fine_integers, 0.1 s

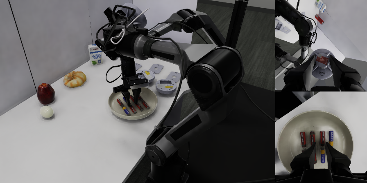R 265 73 31, -21 18 -96, 52 85 5, 26. L 261 94 377, 46 -87 -17, 69 22 69, 43. Camera -159 683 651, 43 -67 -60, -84 -54 -1
26489,7312,3123,-7787,-27794,-1765,2588,26106,9359,37680,14071,10414,-2271,4283

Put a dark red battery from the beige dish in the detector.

26765,7594,2273,-7730,-27877,-2110,2522,26109,9360,37685,14052,10419,-2275,1982
